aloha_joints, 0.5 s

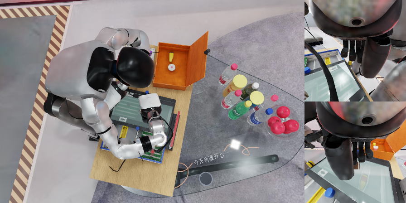R joints -84 -55 35 13 -37 -82 32, 150 -33 256, -17 -14 -97, -41 91 -6, 30, tips 6 91 209, -10 169 199, -14 78 131, -32 79 122, -52 87 115. L joints -73 42 -55 -33 28 -43 -52, -24 -14 298, -39 40 -83, 71 70 0, 29, tips -57 -96 195, -71 -170 185, -50 -79 119, -66 -79 108, -83 -83 96. Camera 234 -315 1457, -4 27 -96, 99 16 0
[-1.282, 0.726, -0.966, -0.574, 0.485, -0.756, -0.910, 0.27, -0.057, -0.096, 0.195, -0.071, -0.170, 0.185, -0.050, -0.079, 0.119, -0.066, -0.079, 0.108, -0.083, -0.083, 0.096, -1.469, -0.957, 0.612, 0.224, -0.648, -1.430, 0.563, 0.29, 0.006, 0.091, 0.209, -0.010, 0.169, 0.199, -0.014, 0.078, 0.131, -0.032, 0.079, 0.122, -0.052, 0.087, 0.115]

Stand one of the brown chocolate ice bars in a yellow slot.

[-1.282, 0.726, -0.966, -0.574, 0.485, -0.756, -0.910, 0.35, -0.058, -0.097, 0.195, -0.070, -0.170, 0.185, -0.050, -0.079, 0.119, -0.066, -0.079, 0.108, -0.083, -0.083, 0.096, -1.474, -0.995, 0.621, 0.174, -0.721, -1.351, 0.470, 0.00, 0.006, 0.099, 0.210, -0.009, 0.157, 0.198, -0.014, 0.078, 0.131, -0.032, 0.079, 0.122, -0.051, 0.087, 0.115]
